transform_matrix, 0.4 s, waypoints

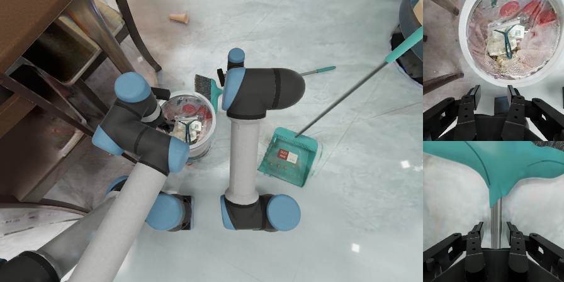R 666 -71 23, -1 0 -100, 97 24 -1, 36. L 284 222 395, 2 -1 -100, -18 -98 0, 42. Camera -5 29 1139, 31 1 -95, 0 -100 -1
right matrix: -0.244 0.970 -0.007 0.666 0.970 0.244 -0.003 -0.071 -0.001 -0.007 -1.000 0.023; gripper: 0.036
left matrix: 0.984 -0.178 0.015 0.284 -0.178 -0.984 -0.006 0.222 0.016 0.003 -1.000 0.395; gripper: 0.042

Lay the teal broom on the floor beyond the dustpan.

right matrix: -0.244 0.970 -0.002 0.667 0.970 0.244 -0.003 -0.071 -0.003 -0.003 -1.000 0.027; gripper: 0.000
left matrix: 0.984 -0.179 0.013 0.283 -0.179 -0.984 -0.004 0.222 0.014 0.001 -1.000 0.395
